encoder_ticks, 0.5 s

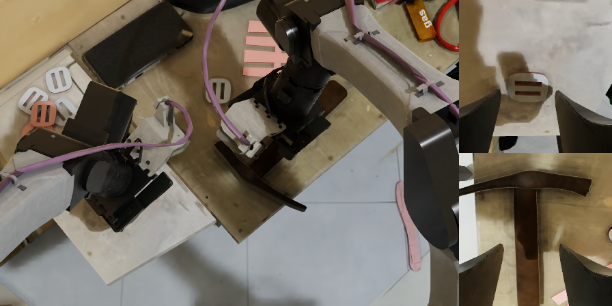R joints 28 119 93 -73 -26 -110, 306 -58 60, -33 33 -89, 70 72 1, 61. L joints -22 82 41 -34 8 27, 218 171 23, 18 -23 -96, -76 -64 2, 58. Camera -16 13 882, 34 0 -94, 0 -100 0
2364,3401,3104,1221,1750,792,61,1797,2982,2511,1664,2143,2350,58

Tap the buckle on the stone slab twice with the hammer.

2359,3427,3042,1284,1753,781,60,1833,2962,2607,1541,2140,2361,58
